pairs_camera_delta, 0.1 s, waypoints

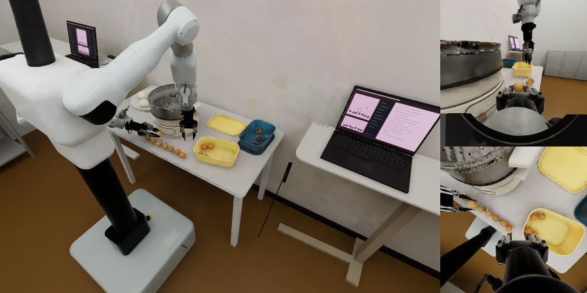R -167 -39 1207, -6 77 63, 100 1 8, 44. L -353 -71 1307, 94 32 10, -15 68 -72, 36. Camera 913, 0 -74 -68

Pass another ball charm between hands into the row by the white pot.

R: position x=+30 y=+8 z=+1 rotation rx=-1.0 ry=-2.3 rz=-1.8 grip=+5 | L: position x=-47 y=-8 z=+21 rotation rx=-0.6 ry=-1.5 rz=-0.6 grip=-11
